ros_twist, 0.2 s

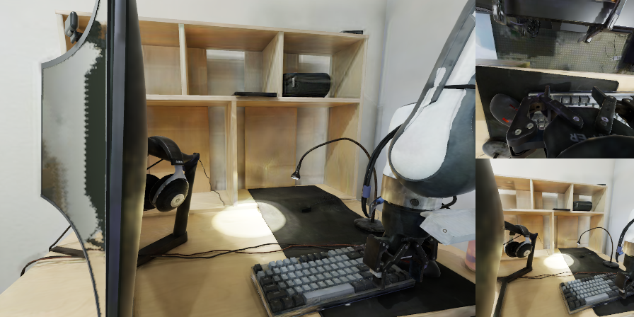R 331 36 63, -1 1 -100, -7 100 1, 88. Camera 18 407 375, 97 -16 -16, -16 -99 0

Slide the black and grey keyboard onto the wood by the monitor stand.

twist: {linear: {x: 0.004, y: -0.013, z: -0.023}, angular: {x: -0.02, y: -0.06, z: 0.01}}
gripper: {position: 0.088}
